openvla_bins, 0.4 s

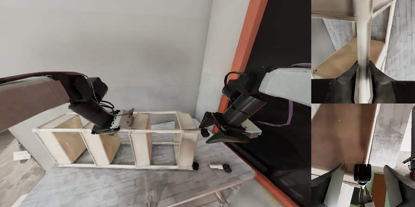R 209 124 358, -24 79 56, -5 57 -82, 68. L -188 126 386, 32 66 68, -4 73 -68, 15. Camera 506, -4 -92 -39

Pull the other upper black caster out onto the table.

128 129 127 128 128 128 201 128 128 128 128 128 128 0
